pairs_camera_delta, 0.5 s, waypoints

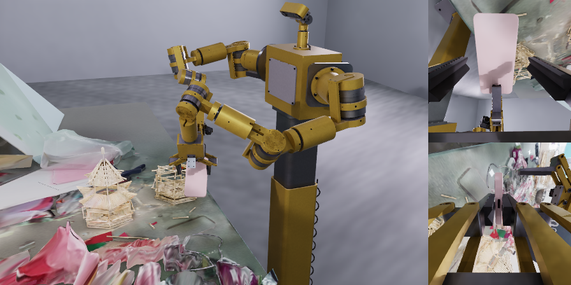R -62 63 1742, -3 85 -53, -2 -53 -85, 10. L -70 109 1667, 3 53 84, -100 -1 3, 90. Camera 869, 0 -94 -34

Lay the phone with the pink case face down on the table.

R: position x=-1 y=-1 z=-1 rotation rx=-0.3 ry=+0.2 rz=+0.2 grip=-10 | L: position x=+2 y=+10 z=+28 rotation rx=-0.2 ry=+0.2 rz=+0.5 grip=+1
